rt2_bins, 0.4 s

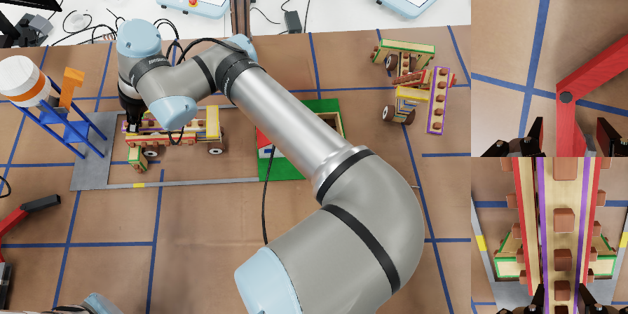R 600 284 143, -1 37 -93, -100 -2 0, 31. L 328 668 80, -23 3 -97, 21 -97 -8, 54. Camera 192 -19 828, 41 5 -91, 0 -100 -5

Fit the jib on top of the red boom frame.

0 127 128 125 128 128 128 255 128 128 128 128 128 128 99
